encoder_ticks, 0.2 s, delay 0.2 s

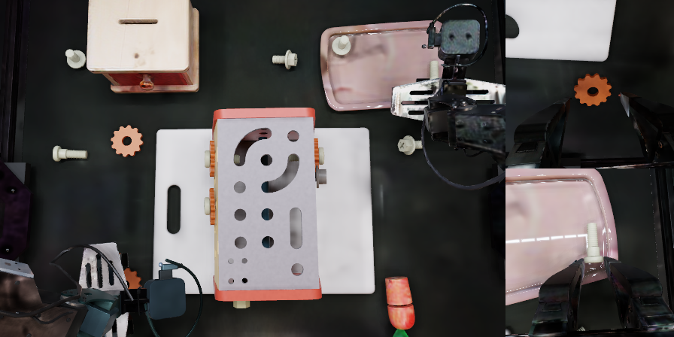R joints -26 2 51 -47 47 99, 215 -290 25, 49 -23 -84, -6 -97 23, 23. L joints -23 1 42 2 49 -29, -107 214 32, -1 1 -100, -99 -11 0, 60. Camera 1 4 698, 12 1 -99, 0 -100 -1
1753,2072,2625,1516,2585,3179,23,1791,2064,2525,2068,2604,1717,60

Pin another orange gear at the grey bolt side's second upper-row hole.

1753,2072,2625,1516,2585,3179,0,1794,2069,2537,2063,2583,1716,61
